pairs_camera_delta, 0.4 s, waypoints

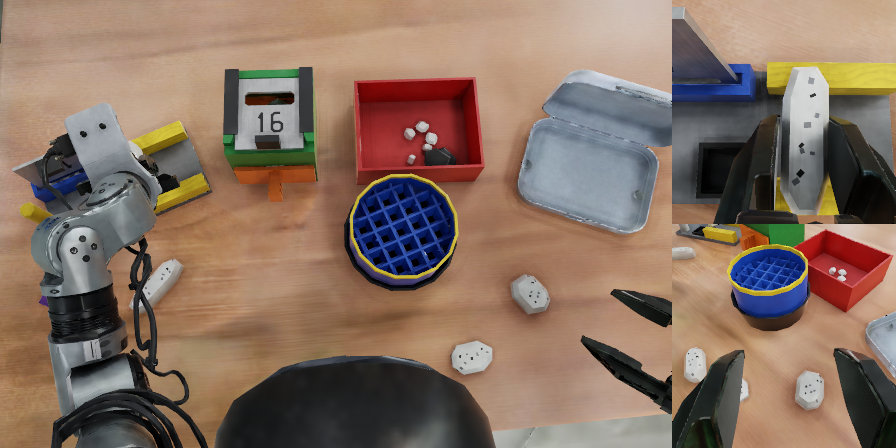R 251 89 527, -72 -44 53, 64 -72 28, 49. L -241 -67 688, -22 -35 91, 92 -39 7, 24. Camera 689, 0 -25 -97

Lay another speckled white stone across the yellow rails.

R: position x=+0 y=+0 z=+0 grip=+1 | L: position x=+0 y=+0 z=-7 rotation rx=-0.5 ry=+0.0 rz=-0.3 grip=+15
